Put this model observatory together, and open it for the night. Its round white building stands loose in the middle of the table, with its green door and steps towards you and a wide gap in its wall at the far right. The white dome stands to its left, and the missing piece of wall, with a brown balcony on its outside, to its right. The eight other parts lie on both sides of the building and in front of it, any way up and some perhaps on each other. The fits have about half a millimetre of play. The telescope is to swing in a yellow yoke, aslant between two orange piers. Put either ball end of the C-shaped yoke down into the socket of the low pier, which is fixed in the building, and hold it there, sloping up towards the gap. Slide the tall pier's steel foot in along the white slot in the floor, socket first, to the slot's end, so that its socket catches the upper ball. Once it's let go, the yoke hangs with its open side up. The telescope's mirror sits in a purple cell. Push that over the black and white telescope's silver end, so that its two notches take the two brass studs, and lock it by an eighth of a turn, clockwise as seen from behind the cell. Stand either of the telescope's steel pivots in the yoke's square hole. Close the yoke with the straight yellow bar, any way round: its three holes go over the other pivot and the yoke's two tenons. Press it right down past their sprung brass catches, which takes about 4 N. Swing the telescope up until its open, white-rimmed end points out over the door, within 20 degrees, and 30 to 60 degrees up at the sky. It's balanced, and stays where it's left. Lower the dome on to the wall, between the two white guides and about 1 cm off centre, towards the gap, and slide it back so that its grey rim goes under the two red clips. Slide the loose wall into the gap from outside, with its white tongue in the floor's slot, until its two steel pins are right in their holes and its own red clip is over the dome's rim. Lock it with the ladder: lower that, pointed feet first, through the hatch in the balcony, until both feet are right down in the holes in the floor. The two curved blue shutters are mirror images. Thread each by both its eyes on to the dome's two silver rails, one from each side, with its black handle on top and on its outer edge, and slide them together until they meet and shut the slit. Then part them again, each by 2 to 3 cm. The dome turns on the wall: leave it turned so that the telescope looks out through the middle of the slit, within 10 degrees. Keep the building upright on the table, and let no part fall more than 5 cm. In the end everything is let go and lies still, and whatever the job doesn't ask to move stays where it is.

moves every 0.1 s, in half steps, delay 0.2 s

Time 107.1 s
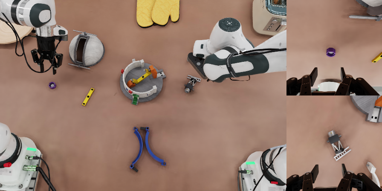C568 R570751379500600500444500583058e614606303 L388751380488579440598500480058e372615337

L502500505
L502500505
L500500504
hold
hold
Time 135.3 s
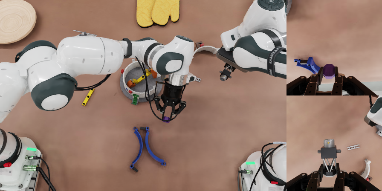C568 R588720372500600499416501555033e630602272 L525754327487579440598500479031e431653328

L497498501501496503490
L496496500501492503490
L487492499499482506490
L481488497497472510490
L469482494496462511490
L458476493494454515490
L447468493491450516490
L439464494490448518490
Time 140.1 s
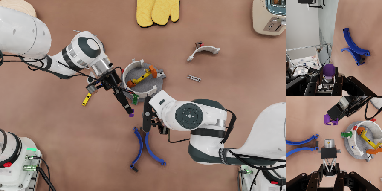C568 R515736325483593531504469595033e611604268 L487731326554536424488593536031e395614324

R494502499 L489490483493492505490
L491492484495494504490
L492494482497496505490
L492496482498496504490
L492496482
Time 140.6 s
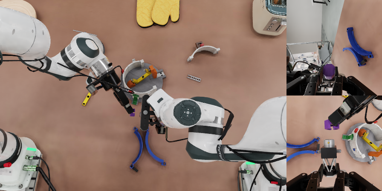C568 R513736325482594529504471596033e610604271 L488730326557534425484594530031e395614324

L489496483
L489496483
L489496483
L488498484
L488498489
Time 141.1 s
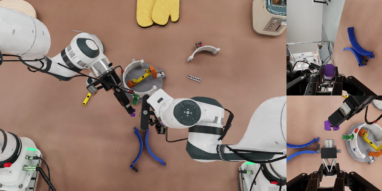C568 R513736325482594529504472596033e610604271 L489729325557533425484594529031e395614324

L489498496
L490496501
R504498502 L495496504
R503498504 L498498504
R504498505
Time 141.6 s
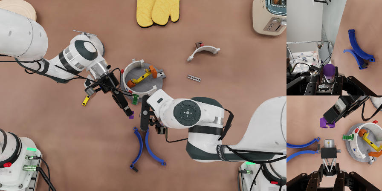C568 R513736325482594529504472596033e610604271 L487729323557534425482594529031e393613322

R504498505 L504504500
R504498505 L503504499
R504498505 L503504499
R503498504 L504504502
R504498502 L504504502
R504500502 L504504502
L504504502
L504504502
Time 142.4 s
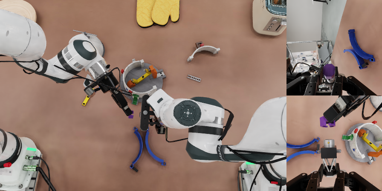C568 R513736325482594529504471596033e610604271 L487729324558534426482594529031e393612322

L504504502
L504504502
L504504502
L504504502
L504502502
hold
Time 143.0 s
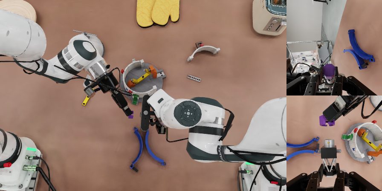C568 R513736325482594530504471595033e610604270 L487729323557534426482594529031e393612322

hold
hold
hold
hold
hold
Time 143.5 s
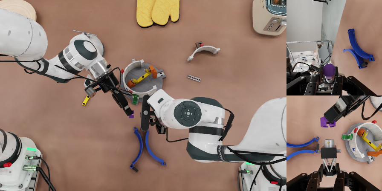C568 R513736325482594530504470595033e610604270 L487729324557534426482594529031e393613323

L500500500
L504500500
L510502503501504498490
L514502503
L520504502
L520506497
L515506497
L515506497
L517506498
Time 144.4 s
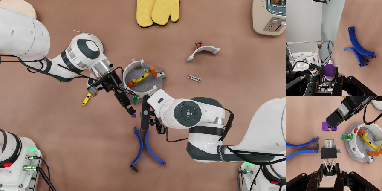C568 R513736325482594530504470595033e610604270 L490729325557534425483594530031e395614323

L517504498
L517504498
L514504499
L513504501
L509504500
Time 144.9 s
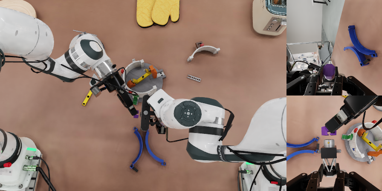C568 R513736325482594530504470595033e610604270 L492730324556534424484594530031e396615324

L506504501
L506502501
L506502501
L504502500
L503502499
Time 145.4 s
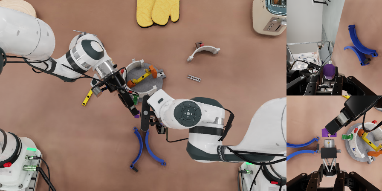C568 R513736325482594530504470595033e610604270 L493730324556533424484594530031e397615325

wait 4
L500500500
hold
L502500501
L504502500
L505502498
L507502499
L508502498
L510502499
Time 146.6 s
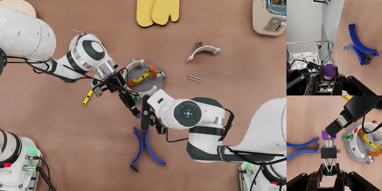C568 R513736325482594530504470595033e610604270 L494730324557534425483594530031e397615325

L510502499
L512502500
L512500500
L512502500
L512502500
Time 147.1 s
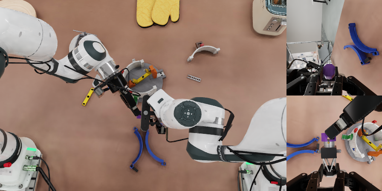C568 R513736325482594530504470595033e610604270 L495731324557534425483594530031e398616325

L512502500
L512502500
L512502500
L510500499
L507500499
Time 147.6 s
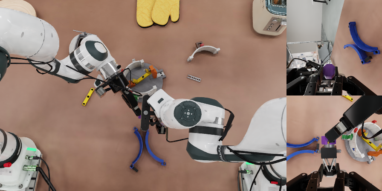C568 R513736325482594530504471595033e610604270 L497731324557534425483594530031e399616325

L505500498
L505500498
L505500498
L505500498
L505500498
L504500500
L504498500
R497498501
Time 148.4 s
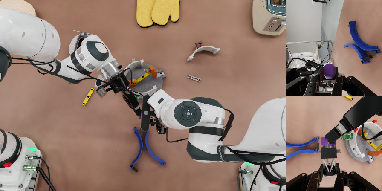C568 R513736325482594530504471595033e610604270 L497731324556534425483594530031e399617325

R496498500
R496496500
R496496500 L503498499504500500490
R496496500 L503498499509500500490
R496496500 L503498499523504499490
R493494501 L500496500535506499490
R488492500 L496492498547508498490
R482488499 L490488497553510499490
R479486497 L485486494557510500490
R474484497 L483482493557512500490
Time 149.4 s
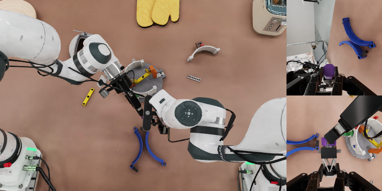C568 R516738325484594529504471596033e610604271 L500733325556542428483590540031e399616323

R474482497 L481482494558512498490
R474482497 L481482494558512498490
R474482497 L481482494557512497490
R474482497 L481482494556514499490
R474482497 L482482495554514498490
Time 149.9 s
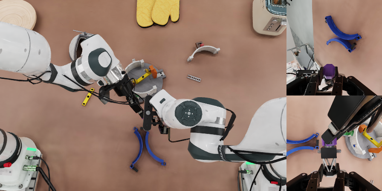C568 R516738325484594529504471596033e610604271 L500733325552566446485570570031e393609312

R474482497 L482480495551514498490
R474482497 L482480495542514498490
R474482497 L482480495535512499490
R474482497 L481480497523510499490
R476484498 L483482498514510499490
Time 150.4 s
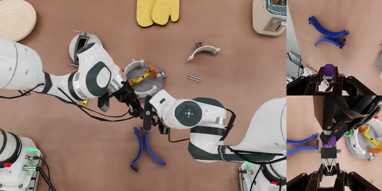C568 R516738325484594529504471596033e610604271 L500733325550579464488548587031e389606305

R476484498 L484482496510510499490
R478484499 L486482497509510500490
R478484499 L486482497509510500490
R478484499 L486482497509508500490
R478484499 L486484497507508499490
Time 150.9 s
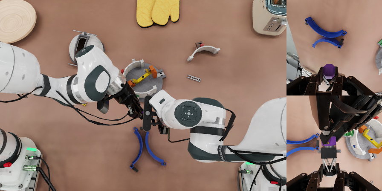C568 R516738325484594529504471596033e610604271 L500733324550581468489542590031e388605303

R478484499 L486484497507508499490
R478484499 L486484497507508499526
R478484499 L486484497507508499526
R478484499 L486484497507508499526
R485488498 L485484498507508499517
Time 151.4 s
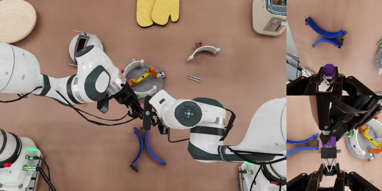C568 R515738325484594530504471596033e610604271 L500733324550581468489542590035e388605303

R500500496 L479490505506506501500
R508508493 L477498505
R512510495 L477504505
R512510495 L480508503
R513510498 L487506502
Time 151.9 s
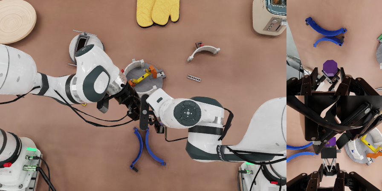C568 R512735326480593530504470595033e610604270 L500730324550581469493539592056e386605302

R511508497 L495502502
R507506499
R503502499
L502494501
L500492500
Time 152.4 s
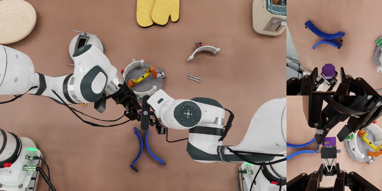C568 R513736325482594530504470595033e610604270 L497731324548582469493539592056e385604301

L494482503
L487474507
L477458512
L468446517
L466446516
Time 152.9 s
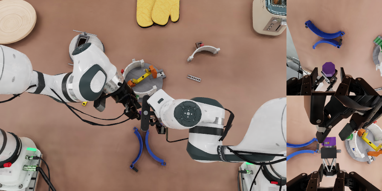C568 R513736325482594530504470595033e610604270 L497729325548582470493538592056e383604301

L467452514
R496500503496502503490 L476470507
R493502508494504506490 L486486501
R489504517489512512490 L494498499
R481506522484516521490
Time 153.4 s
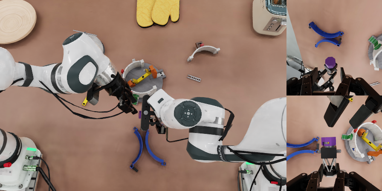C568 R513736325482594530504470595033e610604271 L492721328549582470493538592056e376602297

R472510530477522529490
R468514537471526532490
R468518542467530534490
R464520544465530535490
R462518543465528535490 L504500500
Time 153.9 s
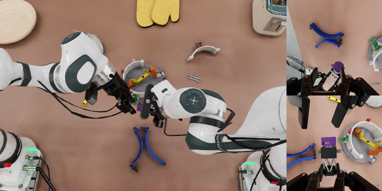C568 R511736331474593524520481596033e609604278 L491721328549582469492539592056e375602297

R458516543466526534490 L504500500
R455510544466524532490 L504500500
R451504548465526531490 L504500502
R448500553464526533490 L504500502
R446498557461526533490 L504500502
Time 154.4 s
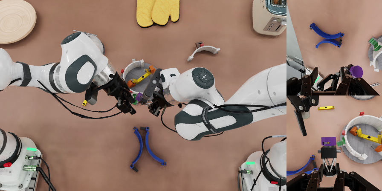C568 R507740338460591510541508591033e608605293 L491721328548582469493539592056e375602297

R446498557461526533490 L504500502
R446498557459526532490 L504500502
R446496557459528532490 L504500502
R444492556458528531490
R444490556456526530490
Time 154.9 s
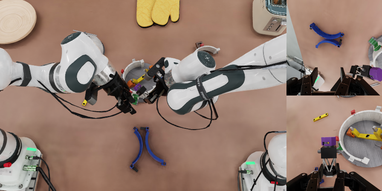C568 R503742347449586497554535577033e612611314 L491721328548582469493539592056e375602297

R446486557456524530490
R448486558454524529490
R450486562453524527490e536572584
R452486562452524524490e530570574
R455484562455522523490
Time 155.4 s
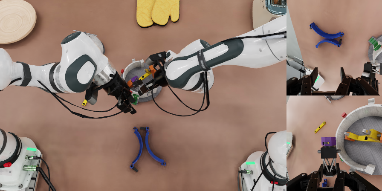C568 R497744355437576484559560554033e618623333 L491720328549582469493539592056e375602297

R461480549467516518490
R469484544471514516490
R473484540474514513490
R477484538477512512490
R482486536483510511490
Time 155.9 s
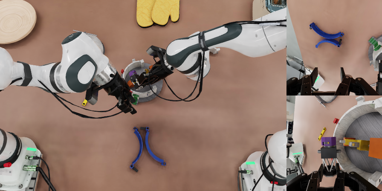C568 R492746361429565474558575532033e622633342 L492721328548582469493539592056e376602297

R487488532488508509490
R490490531491508509490
R491490525493506508490
R492488523496506507490
R491484520498504508490
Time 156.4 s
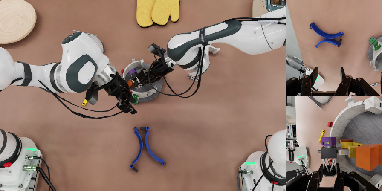C568 R492748364427561471557579522033e623637346 L492721328548582469493539592056e376602297

R491480520499504506490
R491478520501504507490
R491476520501504507490
R489476519501504507490
R489476519501504507490
R490478518501502507490
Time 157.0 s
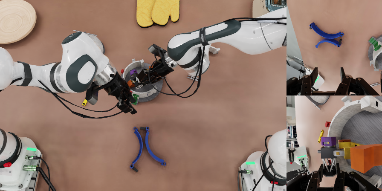C568 R492750365426561470557579521033e623638347 L492721328548582469493539592056e376602297

R493482512501502507490
R497490505
R500496500
hold
R502504496
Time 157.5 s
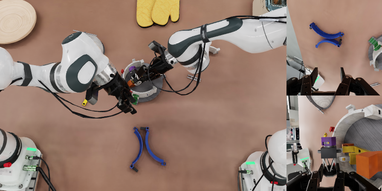C568 R491746368424559472555581520033e624638347 L492721328548582469493539592056e376602297

R500502496
hold
hold
hold
hold
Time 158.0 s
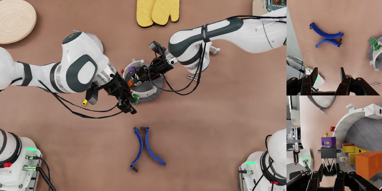C568 R490747367423557471554582519033e625640348 L492721328548582469493539592056e376602297

R504502500
R504502500
R504502500
R504502500
R504502500
R504502500
R503502499
R503502499
R504502497
R505502498499498497490
R508502498
R514504499498496495490
R519506499498494495490
R522510498498494495490
R521512500497494496490
R519512499499494497490
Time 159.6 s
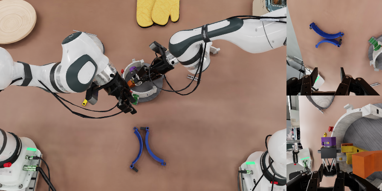C568 R492748368424558471555581519033e625640348 L492721328548582469493539592056e376602297

R519514499499494497490
R519514499499494497490
R517516498501494498490
R514512496501492498490
R514512496500492500490
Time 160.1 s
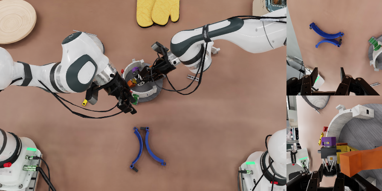C568 R494750368425559471556581518033e625640348 L492721328548582469493539592056e376602297

R511512497500494500490
R513514498500494500490
R511514497500494500490
R509512496500494500490
R507510495499494502490
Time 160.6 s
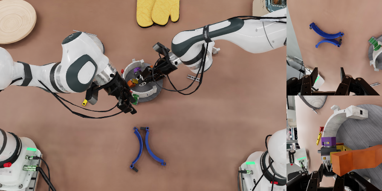C568 R496752369425560471557580519033e625640348 L492721328548582469493539592056e376602297

R503506495499494502490
R503504495499494502490
R501504494499494502490
R501504494499494502490
R502504496
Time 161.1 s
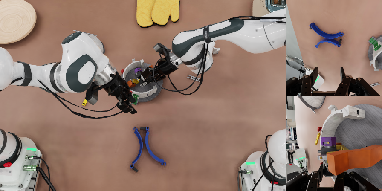C568 R497753369425560471557580519033e625640348 L492721328548582469493539592056e376602297

hold
hold
R496500500
R495500502
R493498501
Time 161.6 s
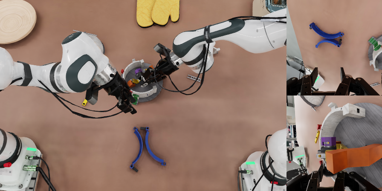C568 R498754368426560469556580521033e626640348 L492721328548582469493539592056e376602297

R494498503
R494496503
R494496506
R494496506
R495496504
R497498501
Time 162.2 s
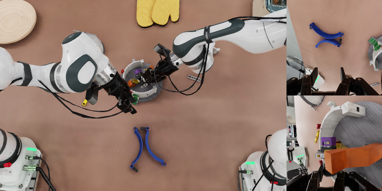C568 R498754368426559469556580520033e626641349 L492721328548582469493539592056e376602297

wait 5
R502502501
R502504501
R504506502
R504506502
R504508505
R506510506
R506510506
R506512506
R508512507
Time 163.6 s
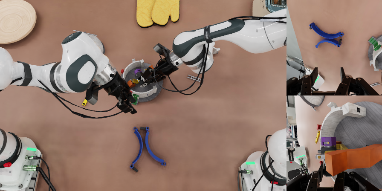C568 R497754368425559469556581519033e626642349 L492721328548582469493539592056e376602297

R508514507
R508514507
R509516505
R509516505
R509514505
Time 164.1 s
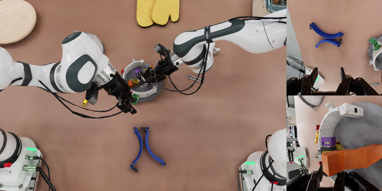C568 R498755369425559469556581519033e627642349 L492721328549582469493539592056e376602297

R508512507
R506510506
R504508505
R504508505
R504508505
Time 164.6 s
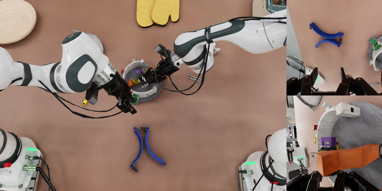C568 R499756369425559468556581518033e627643350 L492721328549582469493539592056e376602297

R504508505
R503506504
R502504501
R502504501
hold
hold
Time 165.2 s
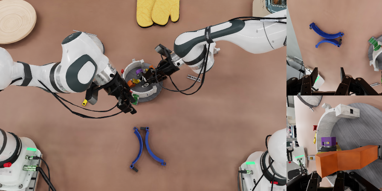C568 R499756369425559469555581520033e627643350 L492721328548582469493539592056e376602297

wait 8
R502502501500500500514 L496502503503504499486
R502502501500500500510 L493504505505508498486
R506500501498500499510 L483510511510516499487
R508496502498500499506 L473514515513524501500
R512476502 L461520522518534501500
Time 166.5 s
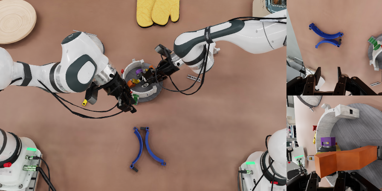C568 R499757370426559469556580520040e627643350 L491721328548582469495538592042e375602297

R518460505 L453522527522540501500
R534444512 L449524531522544501500
R553428516 L446526532522546501500
R557424513 L444526531522548501500
R555428503499494502500 L446526532522548501500
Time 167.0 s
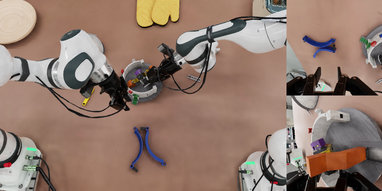C568 R503758373425560470557580519042e629643350 L485725332543585469516526595042e375602298

R542444486500492500500 L447526530521548503500
R526460473501492498500 L447526530521550503500
R514470467501492498500 L448528533520550502500
R509474466501492498500 L448528533518550501500
R509474471501492498500 L447530535517550502500
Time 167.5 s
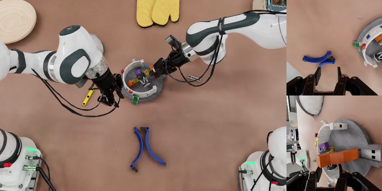C568 R509751378424558471555581518042e634638347 L475729337534589470545513589042e374602299

R510474474501494498500 L447532535517550502500
R510476478 L448532536517552502500
R510482485 L450534536514552503500
R509490491 L450536536514552503500
R504496497 L452538537513552505500
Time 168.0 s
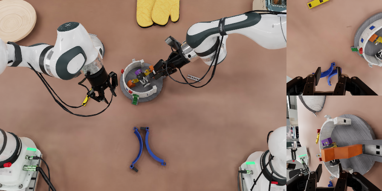C568 R509749375425558469555581520042e634636345 L465733342525592471571503571042e374602300

L451540539511552504500
R494502503 L453542540511552506500
R494502503 L453542540509552505500
R494500503 L453542540509552505500
R494500503 L453542540509554505500
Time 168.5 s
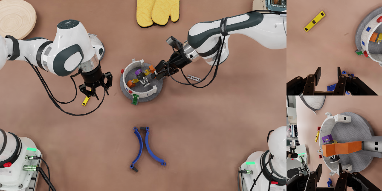C568 R511748374426560469556580521042e634634343 L456737346516595472590498545042e374602302

R494500503 L454540543506554506500
R494500503 L452540542506554506500
R494500503 L453540545506554506500
R494502503 L454538546504554505500
R494502503 L455538544503554506500
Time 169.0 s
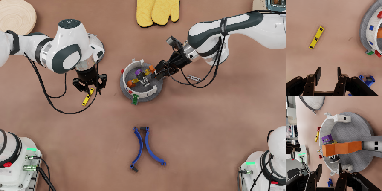C568 R511748374426560469556580520042e634634343 L446742351507596473599497512042e376603304

R494502503 L458538543502550505500
R494502503 L463534541501544507500
R494502503 L470530538501538507500
R494500503 L482524533499528506500
R495500504 L487522532500524504500
